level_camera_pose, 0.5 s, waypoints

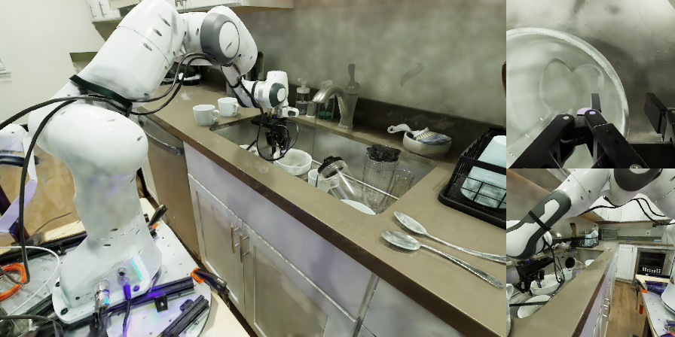R 109 486 984, 5 99 -10, -62 11 78, 48. Camera 352, 0 49 87, 100 1 0
R527621496505599490438511578048

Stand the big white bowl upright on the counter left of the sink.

R529623499506599492437511577008
